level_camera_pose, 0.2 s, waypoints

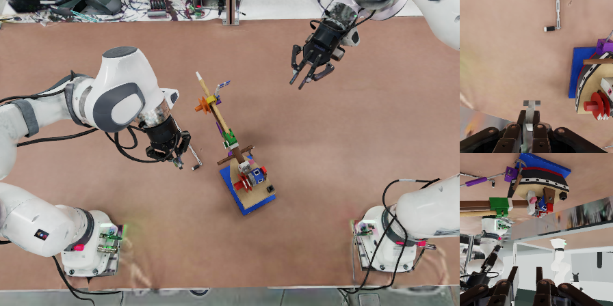R 190 668 459, -55 40 -74, 81 2 -59, 22. L -159 760 252, 17 92 -36, 90 1 44, 9. Camera 1042, -1 94 34, 100 1 0
R548667365445540426581502441022 L460690313517592464590501544009

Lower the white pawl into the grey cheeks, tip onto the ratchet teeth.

R548667365445540426581503441021 L474689310521588457589502546000
